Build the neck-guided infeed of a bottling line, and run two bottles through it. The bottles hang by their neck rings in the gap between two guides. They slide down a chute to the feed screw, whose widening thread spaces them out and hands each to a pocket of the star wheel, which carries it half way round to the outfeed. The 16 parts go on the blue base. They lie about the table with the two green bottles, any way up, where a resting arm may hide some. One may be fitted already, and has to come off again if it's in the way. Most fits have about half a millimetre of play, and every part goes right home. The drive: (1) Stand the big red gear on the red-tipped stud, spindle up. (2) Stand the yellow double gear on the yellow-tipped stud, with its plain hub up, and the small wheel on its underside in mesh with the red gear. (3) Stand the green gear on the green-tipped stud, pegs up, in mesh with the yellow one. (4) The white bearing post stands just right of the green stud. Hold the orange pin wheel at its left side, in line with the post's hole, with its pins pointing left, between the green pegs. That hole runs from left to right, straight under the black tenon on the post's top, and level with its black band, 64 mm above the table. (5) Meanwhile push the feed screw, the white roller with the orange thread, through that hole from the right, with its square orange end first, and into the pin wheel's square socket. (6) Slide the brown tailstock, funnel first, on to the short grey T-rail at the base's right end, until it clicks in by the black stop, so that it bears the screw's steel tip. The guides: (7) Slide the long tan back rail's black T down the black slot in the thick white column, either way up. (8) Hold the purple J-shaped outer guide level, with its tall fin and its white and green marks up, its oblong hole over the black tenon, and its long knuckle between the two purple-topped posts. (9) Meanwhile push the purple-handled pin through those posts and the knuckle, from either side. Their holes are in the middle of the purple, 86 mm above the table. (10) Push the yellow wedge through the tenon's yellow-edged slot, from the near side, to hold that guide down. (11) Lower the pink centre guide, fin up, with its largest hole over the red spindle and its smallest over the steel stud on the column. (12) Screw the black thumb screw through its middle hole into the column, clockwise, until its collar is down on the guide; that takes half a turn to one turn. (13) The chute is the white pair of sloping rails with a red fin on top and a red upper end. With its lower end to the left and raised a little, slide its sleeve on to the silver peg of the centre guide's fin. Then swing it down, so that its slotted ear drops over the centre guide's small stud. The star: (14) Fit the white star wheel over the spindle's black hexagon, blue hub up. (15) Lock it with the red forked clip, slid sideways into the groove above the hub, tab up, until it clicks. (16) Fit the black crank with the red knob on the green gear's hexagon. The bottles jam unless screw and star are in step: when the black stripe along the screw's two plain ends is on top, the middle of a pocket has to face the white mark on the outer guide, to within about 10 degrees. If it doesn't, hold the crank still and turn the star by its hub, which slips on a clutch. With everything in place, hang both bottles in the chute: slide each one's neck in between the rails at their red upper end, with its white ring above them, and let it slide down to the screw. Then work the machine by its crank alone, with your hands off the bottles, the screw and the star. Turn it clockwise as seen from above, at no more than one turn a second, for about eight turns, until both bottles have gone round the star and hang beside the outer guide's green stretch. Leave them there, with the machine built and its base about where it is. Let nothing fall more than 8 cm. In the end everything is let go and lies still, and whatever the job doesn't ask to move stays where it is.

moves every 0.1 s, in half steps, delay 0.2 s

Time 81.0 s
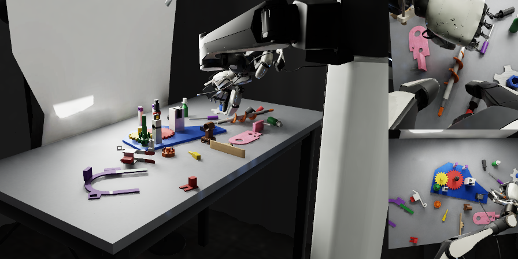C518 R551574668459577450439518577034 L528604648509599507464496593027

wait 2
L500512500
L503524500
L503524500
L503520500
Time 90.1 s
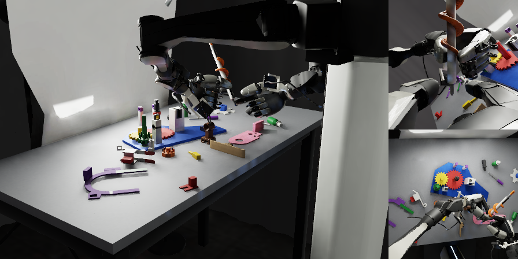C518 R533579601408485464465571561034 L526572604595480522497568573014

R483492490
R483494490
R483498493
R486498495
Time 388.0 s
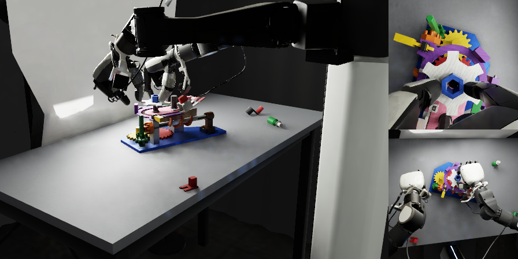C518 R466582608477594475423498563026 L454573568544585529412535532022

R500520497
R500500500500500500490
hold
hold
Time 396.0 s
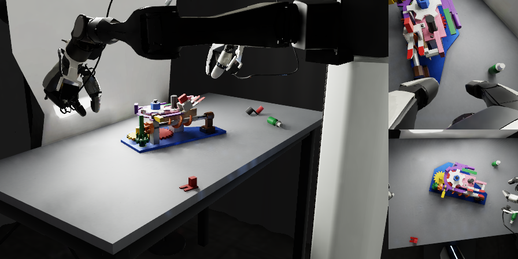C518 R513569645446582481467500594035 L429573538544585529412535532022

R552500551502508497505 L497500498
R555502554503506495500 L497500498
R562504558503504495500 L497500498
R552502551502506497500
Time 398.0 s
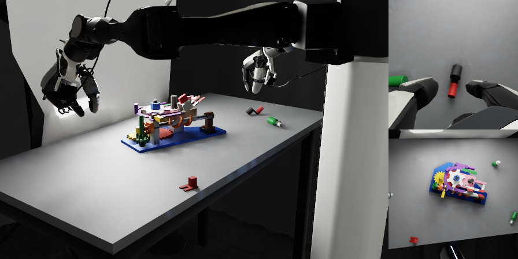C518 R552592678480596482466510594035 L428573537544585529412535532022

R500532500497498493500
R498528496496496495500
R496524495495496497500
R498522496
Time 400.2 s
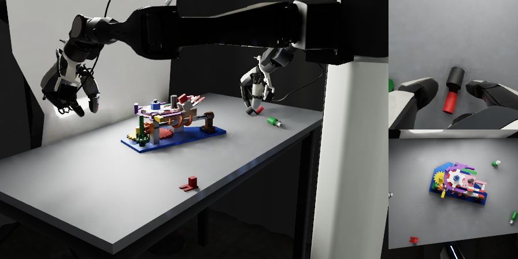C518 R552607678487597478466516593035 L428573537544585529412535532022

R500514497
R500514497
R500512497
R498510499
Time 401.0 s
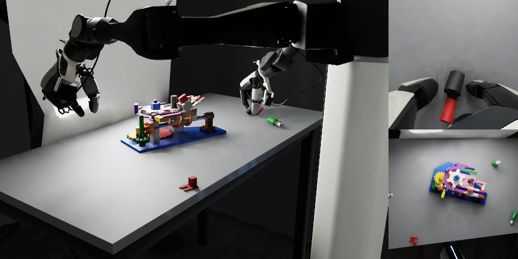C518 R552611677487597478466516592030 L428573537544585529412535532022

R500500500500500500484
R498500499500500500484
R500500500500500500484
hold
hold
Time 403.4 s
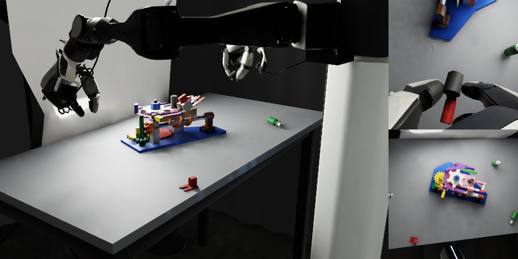C518 R532572657472590467425501566021 L428573537544585529412535532022

R452488454502474504490
R450490450503472502490
R445492446504466501490
R454492458503474502490
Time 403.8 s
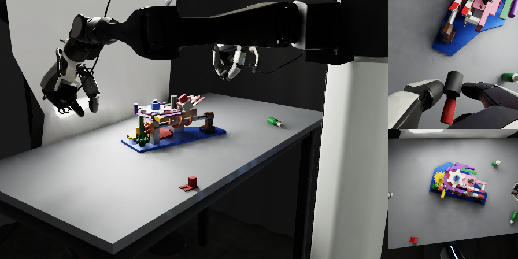C518 R523570648477590464413497550021 L428573537544585529412535532022

R451494451503472502490
R446494445506468502490
R457494457504476501490
R454494450506474499490
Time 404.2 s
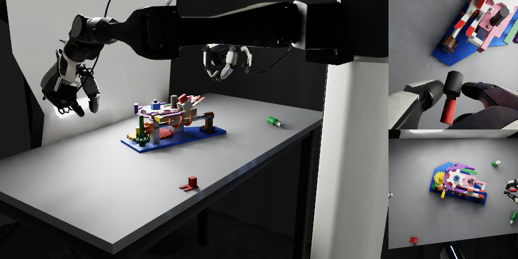C518 R516570641483592464406496535021 L428573537544585529412535532022

R448496446510468497490
R455496456506476499490
R450496445508476496490
R448498441513472492490
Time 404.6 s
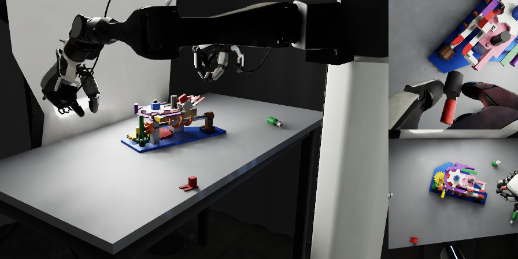C518 R507569633490594467401496516021 L428573537544585529412535532022

R453494452513476495490
R447492443513478495490
R444496441520476489490
R451496448517480493490
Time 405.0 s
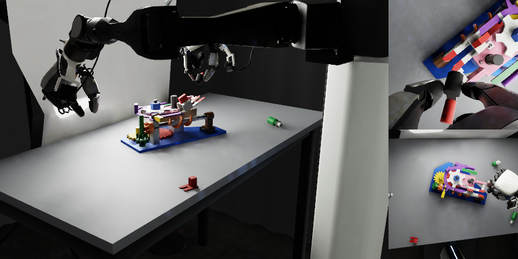C518 R501570626499596473400500504021 L428573537544585529412535532022

R447494436517480493490
R444496434523480489490
R453496445520482492490
R449494434522484493490
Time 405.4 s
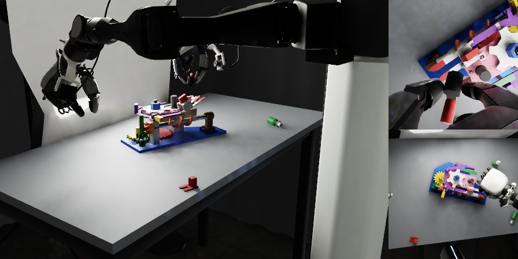C518 R493570619508599487400508494021 L428573537544585529412535532022

R445496432526488491490
R453496442522488493490
R449496430523490495490
R446502427529494494490
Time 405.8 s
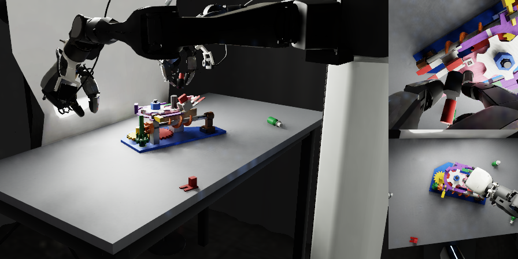C518 R483570610515599505402516489021 L428573537544585529412535532022

R450502435526492494490
R449502423522494496490
R445504422524500500490
R446504427526500501490
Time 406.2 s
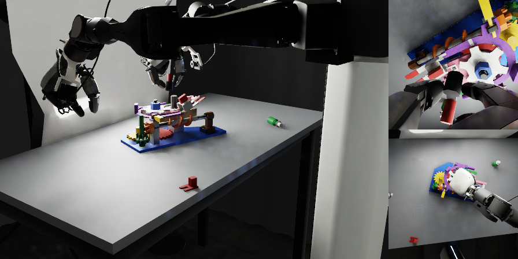C518 R476570603518596520402520492021 L428573537544585529412535532022

R447510419524504500490
R447516416523508499490
R455514424519506501490
R462520426514510500490
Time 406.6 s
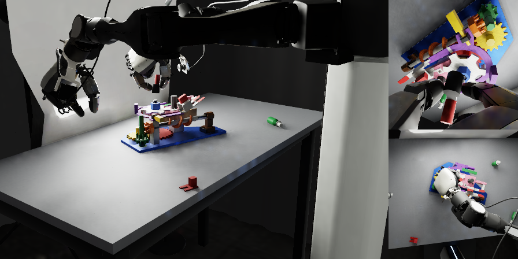C518 R466571595519592534402520502021 L428573537544585529412535532022

R467524440516514499490
R476520454511508498490
R487526459510508497490
R490526469508512499490
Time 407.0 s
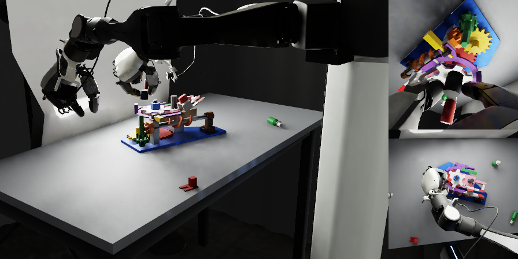C518 R458574586523587543403518515021 L428573537544585529412535532022

R493522478507510497490
R500522483507508497490
R499518487506510499490
R501516491504508498490
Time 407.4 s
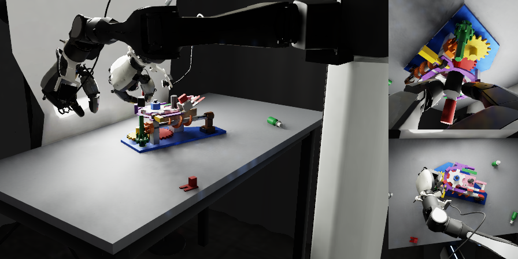C518 R457578583526586544404518522021 L428573537544585529412535532022

R501514491
R499514492
R498512496
R498512499
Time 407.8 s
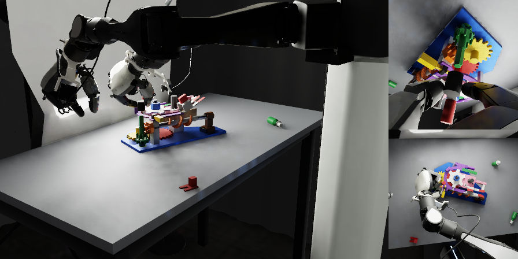C518 R457581582529584545405519526021 L428573537544585529412535532022

R498508499
R500508500
R500504500
hold
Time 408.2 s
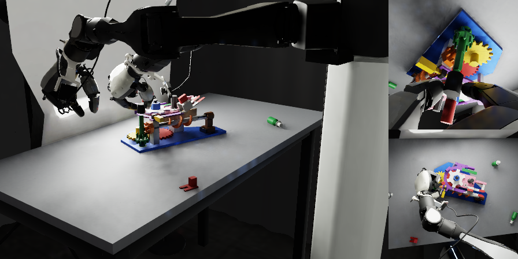C518 R457583582530584545405519527021 L428573537544585529412535532022

hold
hold
R501506498
R501512496
R500512497
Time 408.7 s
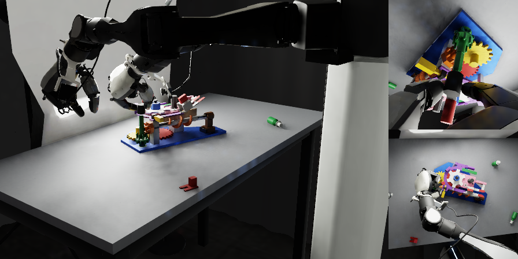C518 R457583582529584545405519527021 L428573537544585529412535532022

R501514496
R501514498
R501510498
R502514497
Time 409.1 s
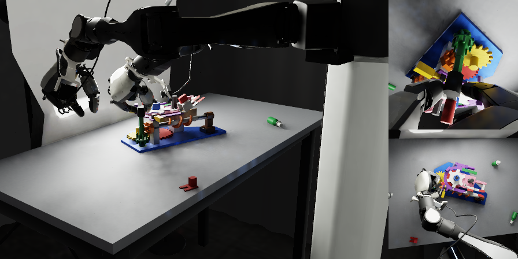C518 R457585581529584546405519527021 L428573537544585529412535532022

R501518496
R501518496
R500500500500500500490
hold
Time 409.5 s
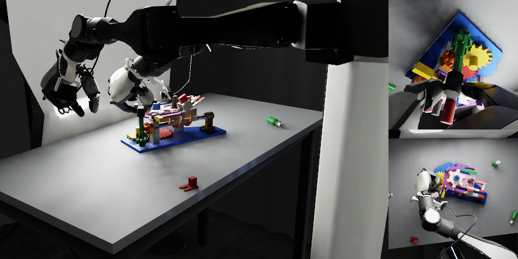C518 R457585582529584546406518527021 L428573537544585529412535532022

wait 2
R500506500500484500490
R503510500498470499490
R502510504497464500490
R503508507496462499490
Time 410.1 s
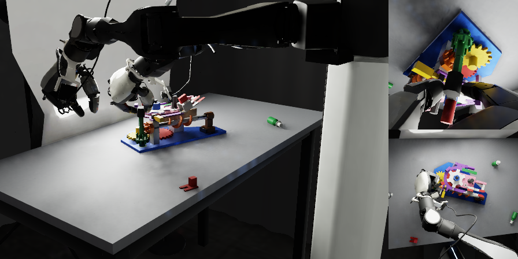C518 R457585581527583549404518521021 L428573537544585529412535532022

R503508507496462499490
R503506510496464502490
R501502508496464502490
R501502508497464500490
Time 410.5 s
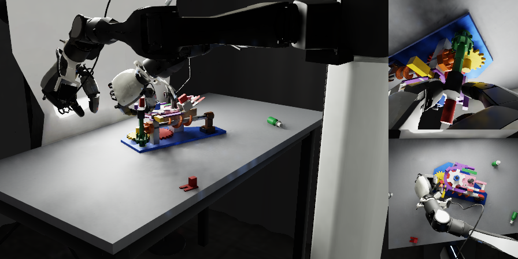C518 R456587581513583555402519495021 L428573537544585529412535532022

R501502508497466500490
R503502507496466502490
R503502507496466502490
R501502508496466499490
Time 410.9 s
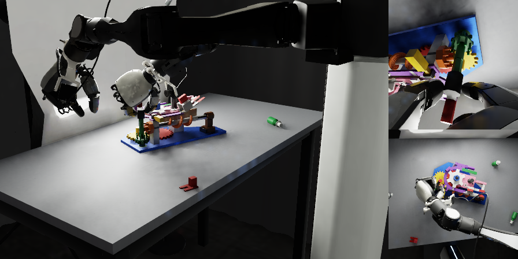C518 R456587581496583556408519466021 L428573537544585529412535532022

R501502508496478499490
R503502507494494501490
R501502506500512500490
R502502504501526498490
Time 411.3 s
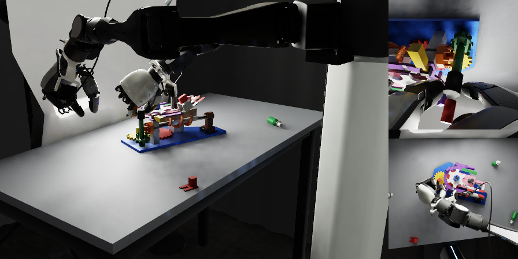C518 R456587582487584553415518450021 L428573537544585529412535532022

R500500497503514500490
R499500494
hold
hold
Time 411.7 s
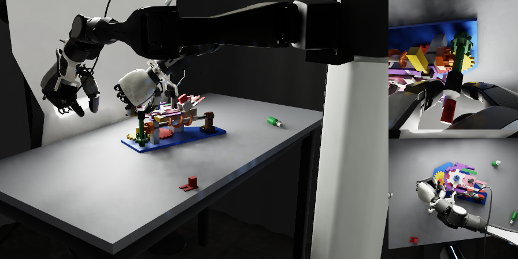C518 R457587582492585553410517459020 L428573537544585529412535532022

hold
R500506497
R500510497
R501516496
R502516497
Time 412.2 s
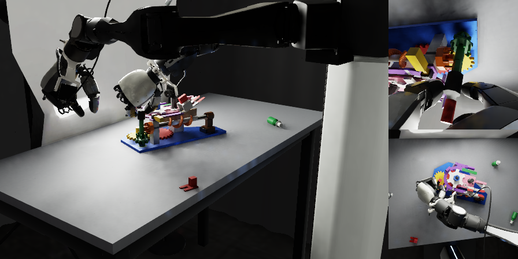C518 R457588582492584554411518459020 L428573537544585529412535532022

R501516498
R502520497
R502518497
R500500500
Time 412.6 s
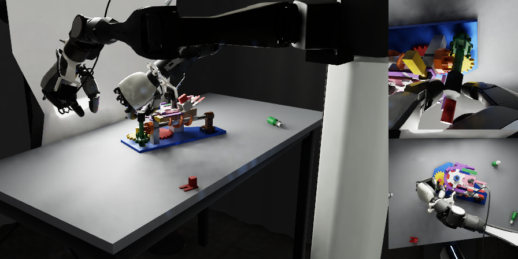C518 R456589582492583554411518459020 L428573537544585529412535532022

R500500500
hold
hold
hold
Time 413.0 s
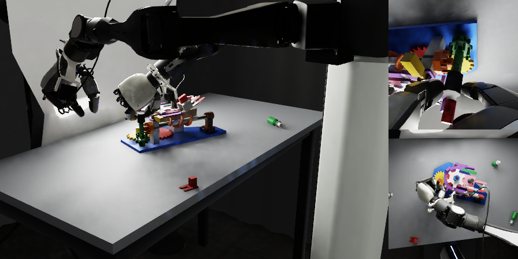C518 R456590582492584554411518459020 L428573537544585529412535532022

hold
R500502500502500501517
R500502500502500501517
R501502498500500500513
R501500498500500500507
R499496502502500501506
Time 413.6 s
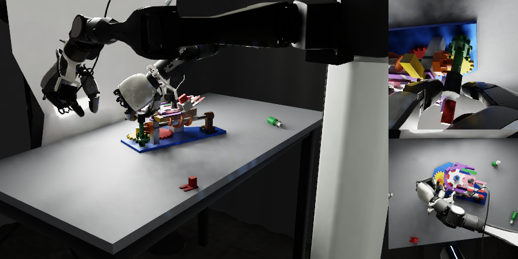C518 R456591581492584554411518459024 L428573537544585529412535532023

R499496502502500501505
R499498502500500500505
hold
hold
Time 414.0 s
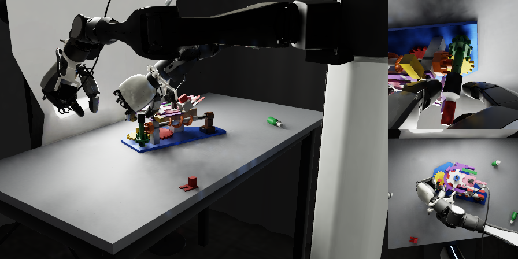C518 R456591582492584554410518459026 L428573537544585529412535532023

hold
hold
R500476500
R500454503
R498432503495506504500
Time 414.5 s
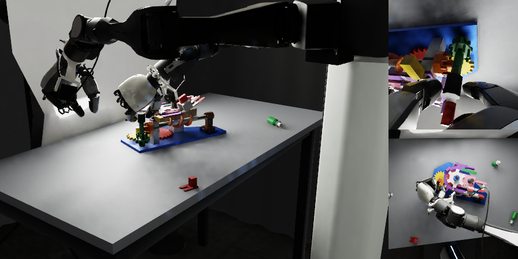C518 R457591581493584554411519460026 L428573537544585529412535532023

R495422507491514506500
R501428520485524507508
R506438529483530507508
R512460545483530507511 L514496525503502502500
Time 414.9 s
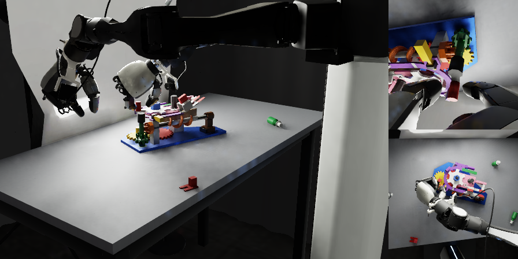C518 R457580581495587549408515464027 L428573537544585529412535532023

R514476556481532506509 L526492550506502502500
R516488558482530504511 L536492567509506501506
R515494555487526505509 L543492574509508501506
R514496546488522504508 L540492568508508503505
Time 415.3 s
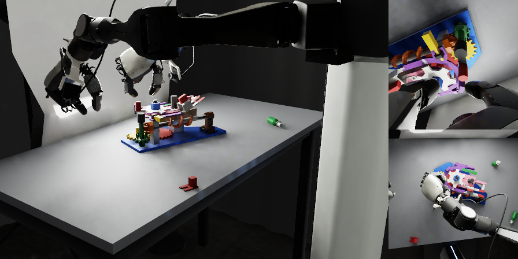C518 R458573586500593537402507483032 L431573542544584531412534532023

R512496542488520504509 L538494564508508503507
R512496542488522504509 L539494567509506501507
R512496542488522504507 L539494569509508501506
R513496544488522504506 L541494570510508503508
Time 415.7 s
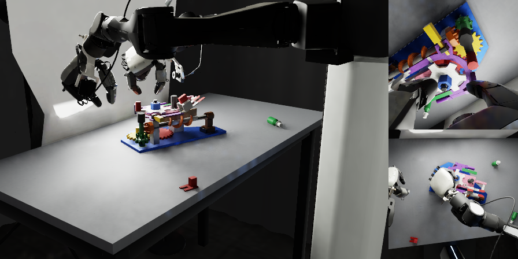C518 R461572592503596526400503498037 L438571555544582536412531537025

R513496544488522504505 L541494570510508503507
R513496544488522504505 L540494568509508504506
R509496533493514503505 L528496544506506502505
R510500534493514503505 L528496544506506502500
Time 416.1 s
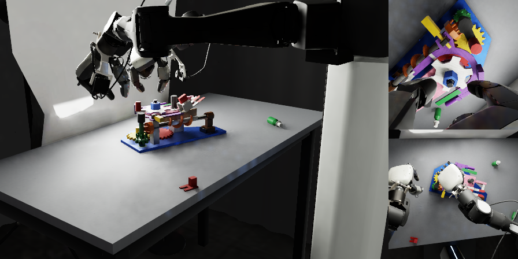C518 R463572599503599515401501514039 L445569570545579542413527542029

R513502536488520504505 L532496555507504500500
R516504540488520504505 L533496558508506503500
R512516538490520503500 L534498559508506503500
R508524530492520501500 L529500552506506502500
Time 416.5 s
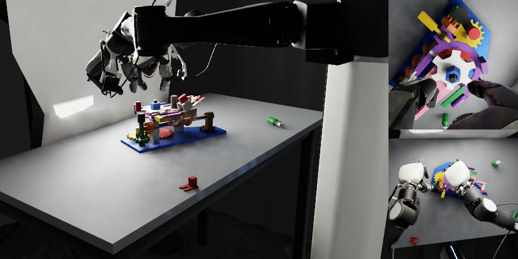C518 R464572603502600508403500523040 L450568578545577545414524545029

R509524519496512499500 L519502533
R505524506496508499500 L512514521
R502520501494506501500 L507524515502500501500
R502516501 L503522507
